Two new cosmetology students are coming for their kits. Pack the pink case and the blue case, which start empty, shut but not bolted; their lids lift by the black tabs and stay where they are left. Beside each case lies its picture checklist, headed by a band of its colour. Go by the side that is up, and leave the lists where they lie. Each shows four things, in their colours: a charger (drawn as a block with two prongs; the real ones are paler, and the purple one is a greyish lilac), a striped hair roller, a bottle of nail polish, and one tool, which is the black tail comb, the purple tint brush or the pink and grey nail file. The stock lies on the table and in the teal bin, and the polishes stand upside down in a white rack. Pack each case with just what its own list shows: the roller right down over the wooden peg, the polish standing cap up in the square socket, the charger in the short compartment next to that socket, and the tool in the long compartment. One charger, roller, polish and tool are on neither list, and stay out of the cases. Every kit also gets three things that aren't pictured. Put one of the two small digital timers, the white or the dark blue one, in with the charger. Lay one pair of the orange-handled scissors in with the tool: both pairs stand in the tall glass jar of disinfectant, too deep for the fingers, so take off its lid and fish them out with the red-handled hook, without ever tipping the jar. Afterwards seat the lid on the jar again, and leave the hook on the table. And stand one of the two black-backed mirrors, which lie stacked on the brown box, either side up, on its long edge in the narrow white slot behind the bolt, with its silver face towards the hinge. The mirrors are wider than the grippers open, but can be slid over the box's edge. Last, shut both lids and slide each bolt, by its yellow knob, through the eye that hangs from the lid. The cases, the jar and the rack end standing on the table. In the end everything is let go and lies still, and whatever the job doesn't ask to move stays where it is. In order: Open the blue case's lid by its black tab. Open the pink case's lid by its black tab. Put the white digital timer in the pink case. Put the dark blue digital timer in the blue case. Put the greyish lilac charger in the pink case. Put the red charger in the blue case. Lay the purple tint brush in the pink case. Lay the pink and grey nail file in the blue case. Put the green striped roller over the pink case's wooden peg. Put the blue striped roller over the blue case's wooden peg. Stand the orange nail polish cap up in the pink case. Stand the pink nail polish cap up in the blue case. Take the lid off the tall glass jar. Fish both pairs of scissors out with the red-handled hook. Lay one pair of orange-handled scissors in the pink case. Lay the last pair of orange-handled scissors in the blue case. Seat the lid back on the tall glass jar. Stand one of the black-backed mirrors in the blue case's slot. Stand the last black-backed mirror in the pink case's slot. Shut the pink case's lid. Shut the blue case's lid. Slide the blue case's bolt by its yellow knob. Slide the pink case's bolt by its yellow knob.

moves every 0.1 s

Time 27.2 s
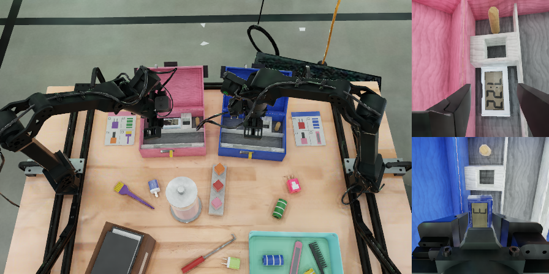C565 R536738375505599514491514401033 L469735376554583516501518402038

R496514500502500497490
R497515500
R499513500
R500511500
R500509500
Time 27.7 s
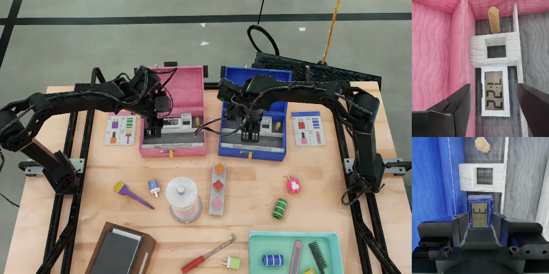C565 R535744375507599515491516402033 L469735376554583516501518402038

R501505500
hold
hold
hold
R500500500500500500514
